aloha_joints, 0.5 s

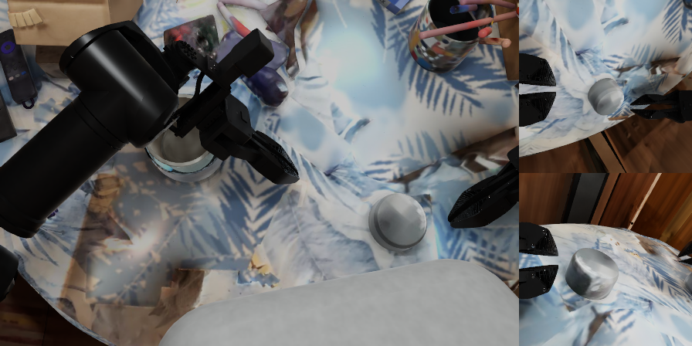R joints -47 -49 73 -58 -35 17 97, 294 -262 56, -54 71 -45, 64 0 -77, 11. L joints -35 31 -45 -98 25 67 -64, 336 2 97, -31 -73 -61, -79 -16 60, 6. Camera 156 38 894, 22 2 -98, 8 -100 0
[-0.605, 0.544, -0.786, -1.718, 0.444, 1.161, -1.119, 0.06, -0.825, -0.848, 1.281, -1.006, -0.612, 0.288, 1.692, 0.12]

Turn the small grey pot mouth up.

[-0.635, 0.465, -0.847, -1.606, 0.433, 1.125, -1.161, 0.05, -0.825, -0.848, 1.281, -1.006, -0.612, 0.288, 1.692, 0.11]
